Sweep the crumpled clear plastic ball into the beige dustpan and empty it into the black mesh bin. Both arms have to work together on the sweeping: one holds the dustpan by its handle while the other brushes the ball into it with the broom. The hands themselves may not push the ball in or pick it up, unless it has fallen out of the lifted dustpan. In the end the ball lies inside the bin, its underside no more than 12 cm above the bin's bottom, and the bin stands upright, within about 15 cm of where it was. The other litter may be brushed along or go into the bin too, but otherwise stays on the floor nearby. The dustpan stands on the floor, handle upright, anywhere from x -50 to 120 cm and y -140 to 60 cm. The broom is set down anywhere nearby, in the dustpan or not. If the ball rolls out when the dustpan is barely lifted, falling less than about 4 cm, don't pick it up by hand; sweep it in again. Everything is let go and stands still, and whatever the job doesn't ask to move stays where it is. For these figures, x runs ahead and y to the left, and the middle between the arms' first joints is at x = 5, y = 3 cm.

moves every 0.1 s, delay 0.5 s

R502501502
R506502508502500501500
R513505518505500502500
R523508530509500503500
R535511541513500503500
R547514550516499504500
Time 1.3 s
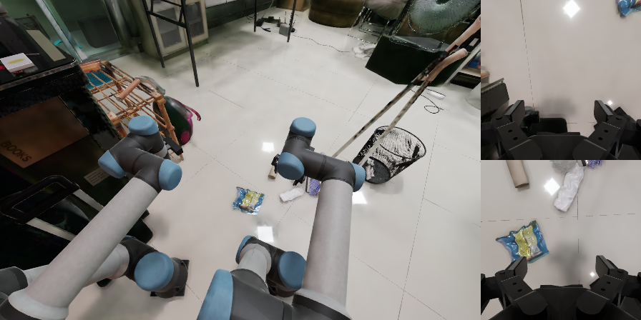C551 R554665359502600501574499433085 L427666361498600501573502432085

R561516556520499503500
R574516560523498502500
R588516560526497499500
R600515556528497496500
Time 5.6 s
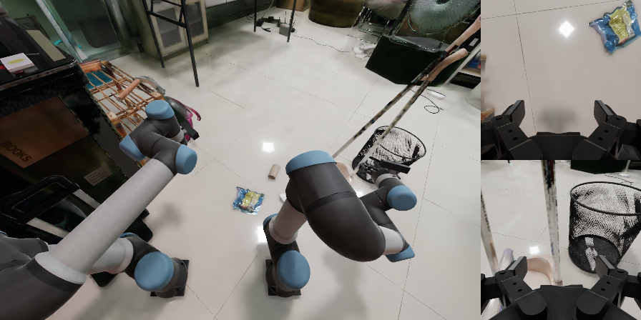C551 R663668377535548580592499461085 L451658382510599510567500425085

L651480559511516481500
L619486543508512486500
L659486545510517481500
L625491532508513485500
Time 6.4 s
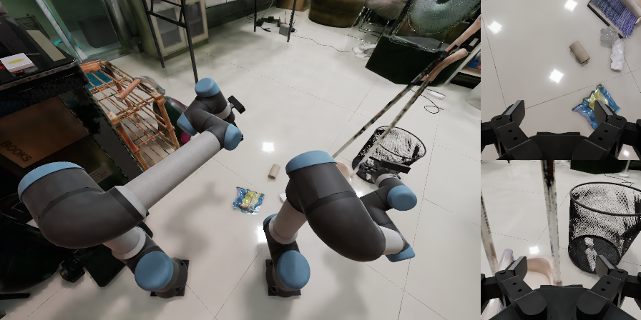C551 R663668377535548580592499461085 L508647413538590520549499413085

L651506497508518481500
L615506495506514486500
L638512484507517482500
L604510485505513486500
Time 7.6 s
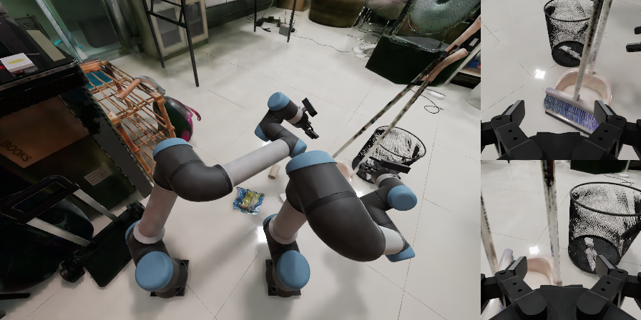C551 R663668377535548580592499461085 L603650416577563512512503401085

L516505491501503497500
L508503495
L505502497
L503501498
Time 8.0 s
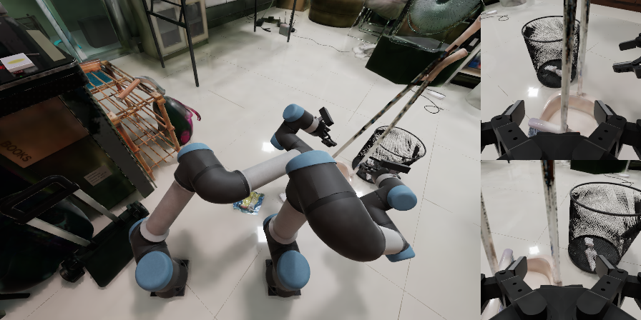C551 R663668377535548580592499461085 L621654409583555506503506400085

L502501498
L502501499
hold
hold
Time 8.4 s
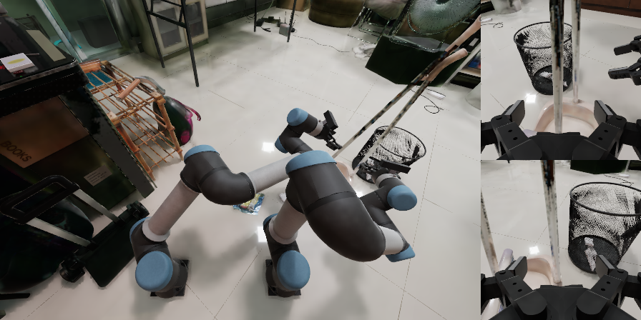C551 R663668377535548580592499461085 L624655407585553505501507400085

hold
hold
hold
R501503506502500499470 L503502501500500500470
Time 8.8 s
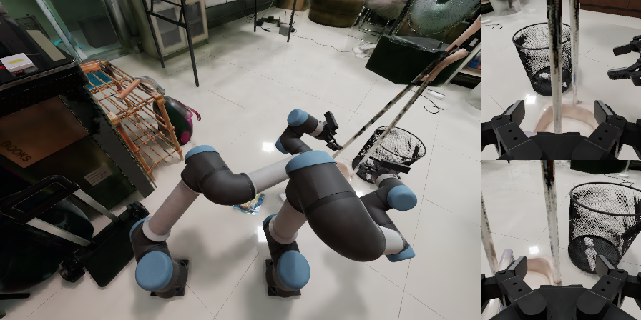C551 R663668377535548580592499461085 L625656406585552504501507400085

R502506511504500498470 L506504501500500500470
R504509515506500497470 L510507502500500500470
R504512518507499497490 L512508502
R505514519508499497483 L514510502500500499480
R503512516506499498500 L511508501499500499494
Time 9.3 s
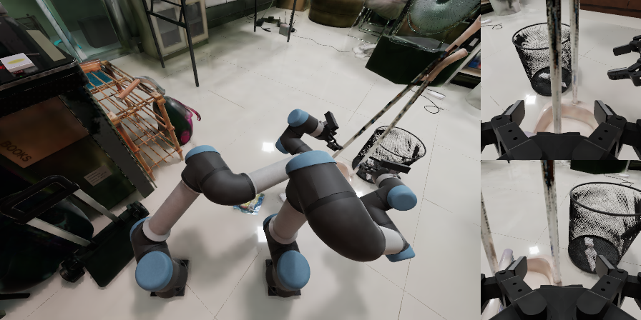C551 R663668377535548580592498461085 L625656406585552504501507400085

R503512516506500498500 L512508501
R504512517507500498500 L512508502
R505512518507500497500 L513508502
R506513520508500497500 L514509502
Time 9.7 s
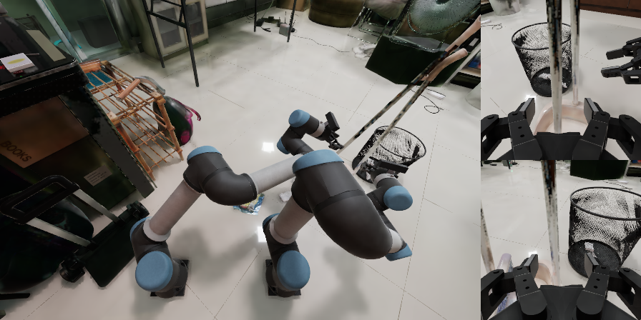C551 R664670381536543583592498461055 L628657407585552504501507400055

R506513520508500496500 L515510502
R504510516507499497500 L512508501500500499500
R504510517507499497500 L512508501
R504511517507499497500 L512508501
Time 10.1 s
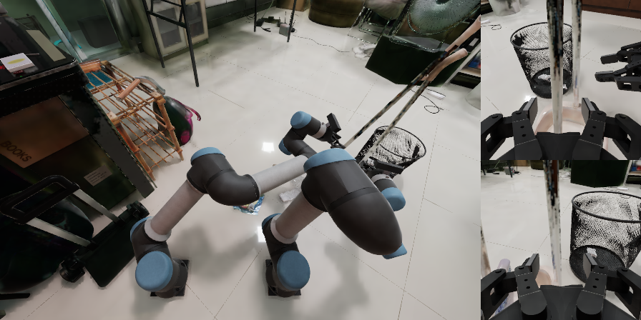C551 R665672385537537585592498461055 L630659407586552504501506400055

R505512519507500497500 L513509502
R506513520508500497500 L514510502
R506513520508500497500 L515510502500499499500
R505511516506500498500 L512508502
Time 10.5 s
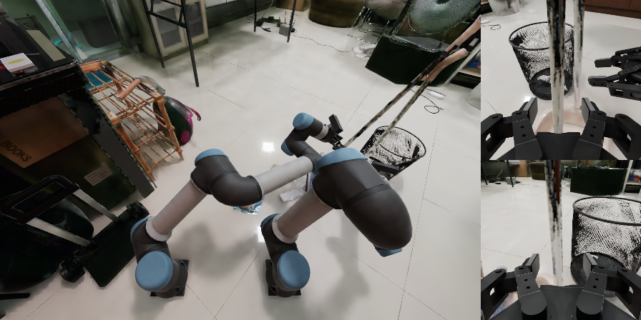C551 R666675389538531587592498461055 L634661408586551504501506400055

R504510514505500498500 L510507501
R504509512505500498500 L509506501
R503507509503500499460 L506504501500500499460
R502505506502500499460 L504503501500500499460
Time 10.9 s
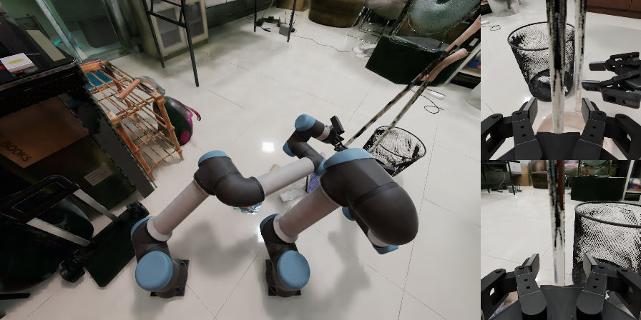C551 R667677394538524589592498461055 L637663408586551504501506400055

R501504504501500500460 L503502501500500500460
R501503502
R501502501500500500460 L501501500500500500460
R501502501500500500471 L500501500500500500469
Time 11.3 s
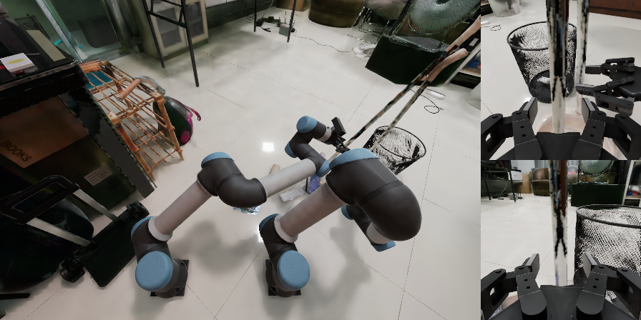C551 R668679397539520590592498461055 L639665409586550504501506400055

R501502501500500500483 L500501500500500500482
R501502500500500500482 L500501500500500500482
R500502500500500500482 L500501500500500500482
hold
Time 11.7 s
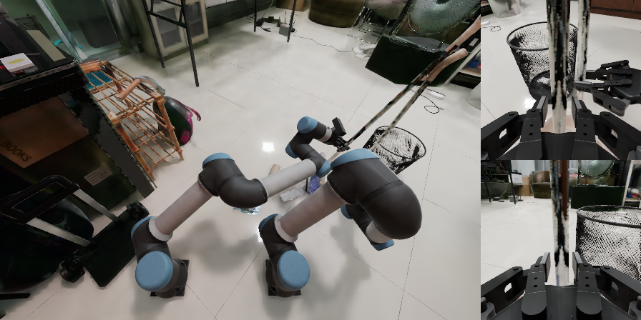C551 R668680398539519590592498461017 L640665409587550504501507400018

hold
hold
hold
R501499500 L500495499
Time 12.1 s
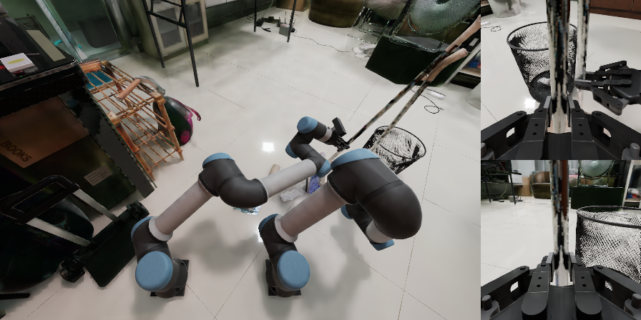C551 R668680398539518590592498461017 L640665409587550504501507400018

R502496500 L501489498
R502493499 L501483498
R502491499 L502477497
R502491494500499500490 L500475493
R502492490 L498474488501499498490
R502494485500498499490 L496474484
R502496482500497499490 L494475481501497498490
R502498480500497499490 L493475480501497498490
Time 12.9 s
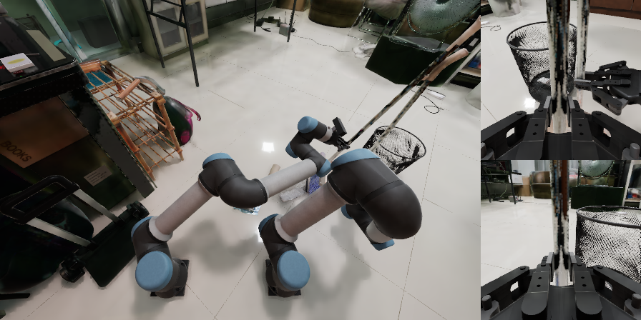C551 R668680398539519590592498461017 L640665409586550504501506400018

R501498480500497499490 L493476480500497498490
R501498482 L494478483500497498490
R500498484 L493479484
R498498485500498500490 L492480486
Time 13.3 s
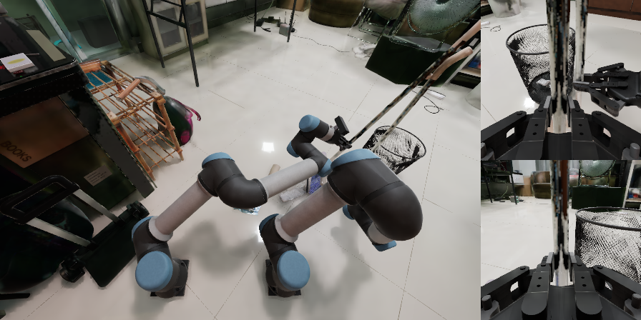C551 R669678396538519591592498462017 L640661406586550505502506400018

R497499486 L491480487501498499490
R497499487 L491481487
R497499488500498500490 L491482488501498499490
R497498489 L491483489
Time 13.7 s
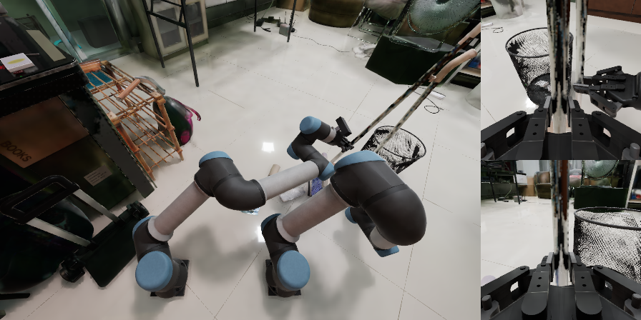C551 R669678392536518592593498464017 L639658401586550507504506400018

R497498490 L492483490
R497498491 L493484492500498498490
R497498491500499499490 L493484492
R497498492 L494485493
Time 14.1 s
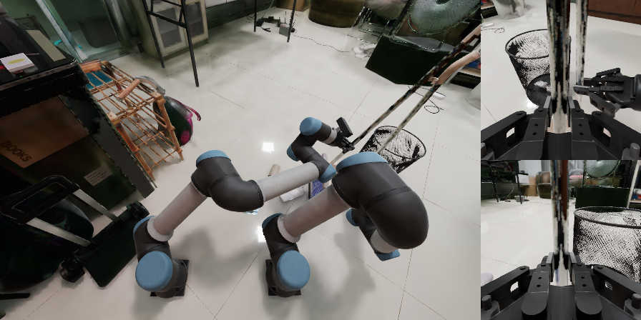C551 R669678389534519592594498465017 L637656398586550508506506400018

R498498492 L494485494
R498499493 L495486494
R498499494 L495486495
R498499494500499500490 L496487495
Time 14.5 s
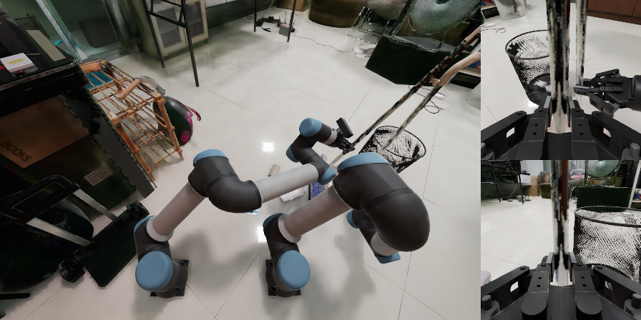C551 R668678387533519592594498467017 L636654396586550509507506400018

R498498495 L496487496
R498498495 L496487496
R499498495 L496487496501499499490
R499498495 L496488496
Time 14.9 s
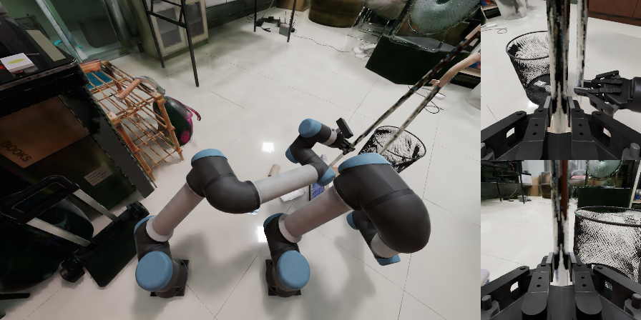C551 R668678386533518593594497467017 L635653395586549510508506400018

R499499496 L497488497
R499500497 L498489498
R499501497 L498489499
R499502498 L498490499
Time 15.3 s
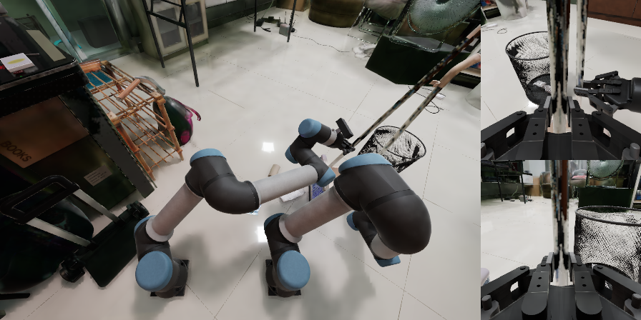C551 R667678385532518593595498468017 L634653394586549510508506400018

R500502498 L498490499
R500503498 L499491499
R500504498 L499493500
R500503498 L500495500
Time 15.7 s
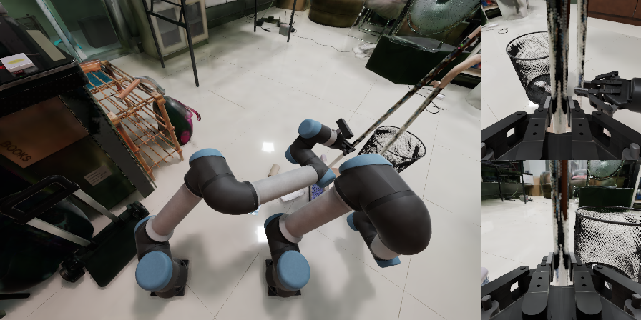C551 R667679384532518593595498468017 L634652393586549511509506401018

R500503498 L500498500
R500502498
R500501498
hold
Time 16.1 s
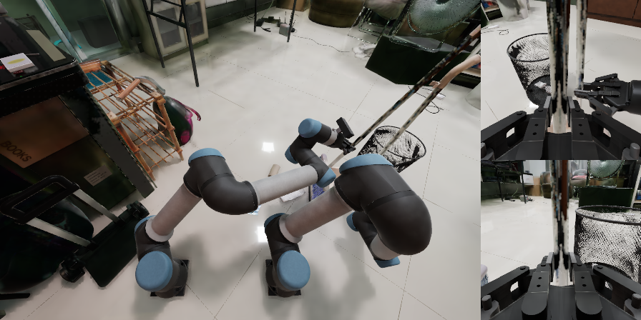C551 R667679384532518593595497468017 L633650393587549511509507401018

hold
hold
hold
hold
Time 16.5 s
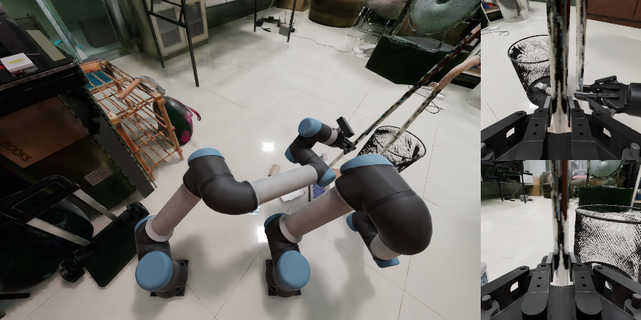C551 R667680384532518593595497468017 L633649393587548511509507401018

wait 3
L489490503
L477478506
L472479507
L469483508500500502490
L469489507
L471495507501499503490
L471498506
L472499506501499503490
L473500506
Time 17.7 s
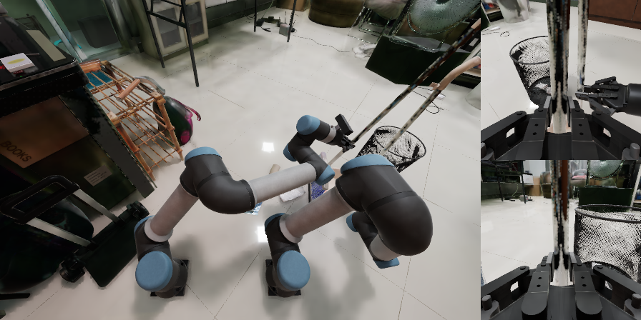C551 R667680384532518593595497468017 L629646394587549511509507401018

L474500506
L473500506501500502490
L473500506501500502490
L473500506501500503490
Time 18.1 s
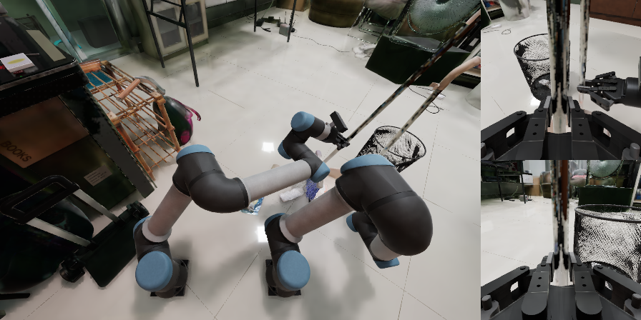C551 R667680384532518593595497468017 L623645395586551511509507401018

L472500506
L472500506
L474500506500500503490
L475504506
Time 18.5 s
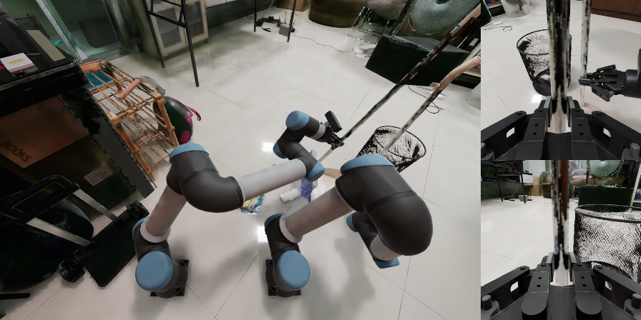C551 R667680384532518593595497468017 L617645396585552512509508401018

L476507505501500503490
L477510505
L477512505
L477513505501500502490
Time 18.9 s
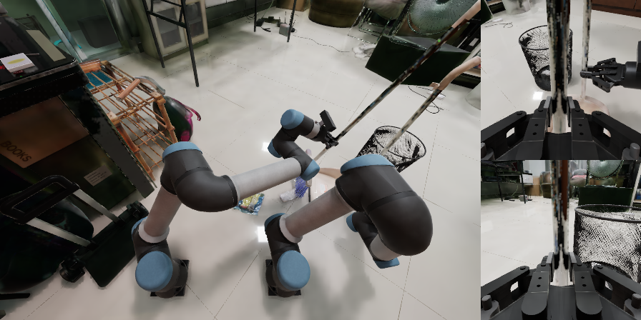C551 R667680384532518593595497468017 L611646397583554512508509401018

L481510504
L485512504
L489515503
L491518503500500501490
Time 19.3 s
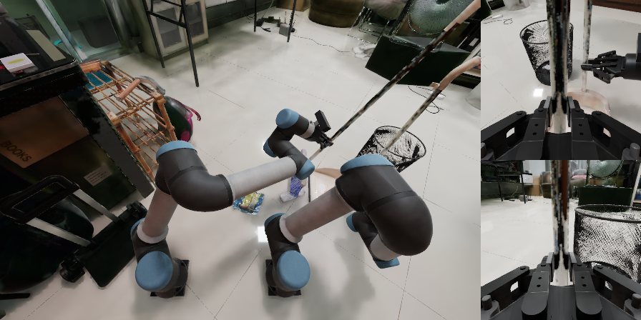C551 R667680384532518593595497468017 L606648398582556512508509401018

L493520502
L494523502
L494525502500499502490
L495524503
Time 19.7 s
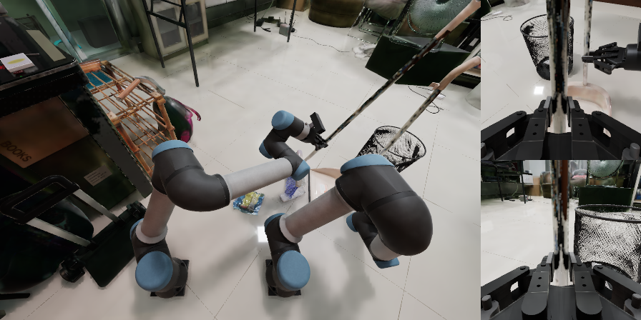C551 R667680384532518593595497468017 L602651398581557512508510401018

L502520501500499498490
L508515499499500495490
L510511499499500495490
L514506497498500493490
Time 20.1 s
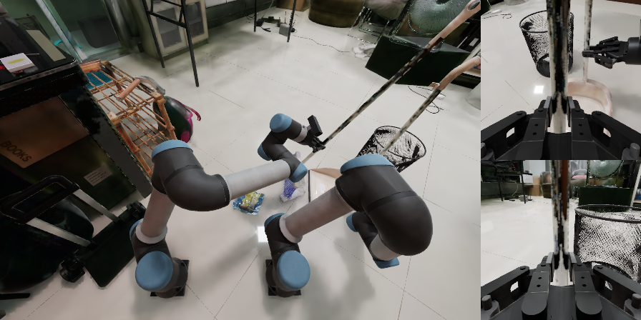C551 R667680384532518593595497468017 L601655398581557512508510401018

L517502496497500492490
L515500496497500492490
L517498495497500491490
L518496494497500490490
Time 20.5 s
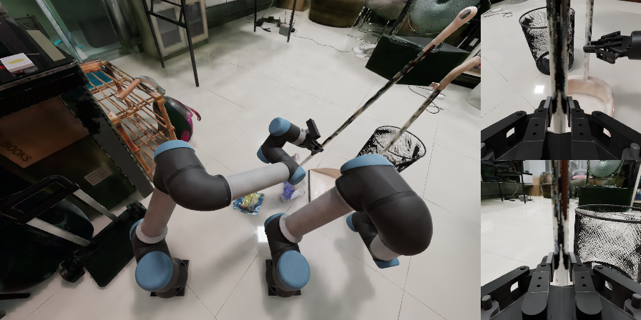C551 R667680384532518593595497468017 L602659399582555513508510401018

L515497495498500492490
L517496495498500491490
L519496495498500491490
L515497496498500492490
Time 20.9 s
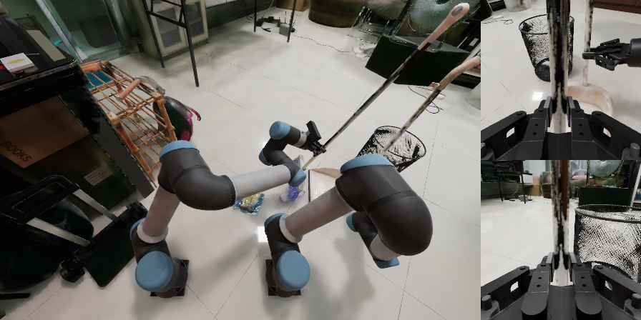C551 R667680384532518593595497468017 L606660398586550512509507401018

L517497495498501491490
L518496495497501490490
L515497495498501492490
L517496495497500491490
